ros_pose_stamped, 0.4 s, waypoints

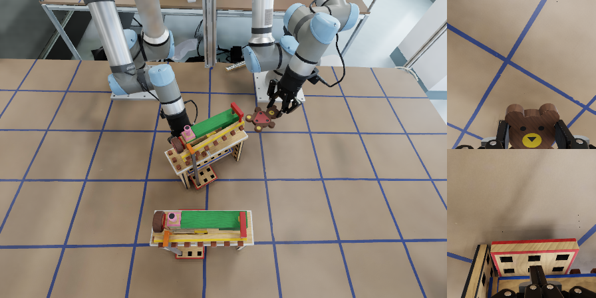R 452 -75 75, 40 23 -88, -52 86 -1, 0. L 353 252 205, 14 -21 -97, 84 55 0, 50. Camera 869 24 809, -50 5 -87, 2 100 4
right_pose: {position: {x: 0.4519, y: -0.0745, z: 0.0746}, orientation: {x: -0.260, y: 0.935, z: 0.060, w: 0.233}}
right_gripper: {position: 0.0000}
left_pose: {position: {x: 0.3530, y: 0.2518, z: 0.2053}, orientation: {x: 0.472, y: 0.872, z: -0.061, w: 0.114}}
left_gripper: {position: 0.0498}

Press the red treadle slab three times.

left_pose: {position: {x: 0.3557, y: 0.2316, z: 0.2001}, orientation: {x: 0.482, y: 0.867, z: -0.062, w: 0.114}}
left_gripper: {position: 0.0094}
